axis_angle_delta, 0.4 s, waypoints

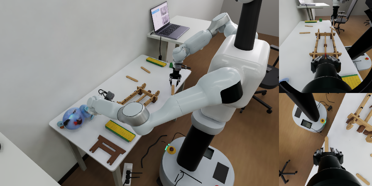R 364 -273 49, 0 0 -100, 92 40 0, 41. L 536 174 77, -9 -70 -71, -99 13 0, 6. Camera -2 800 962, 41 -62 -67, -84 -55 0

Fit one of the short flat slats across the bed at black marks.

right position: 0.0 0.0 0.0; gripper: 4.2
left position: 0.0 0.1 -0.2; rotation: -0.07 -0.22 0.97 0.4; gripper: 1.8
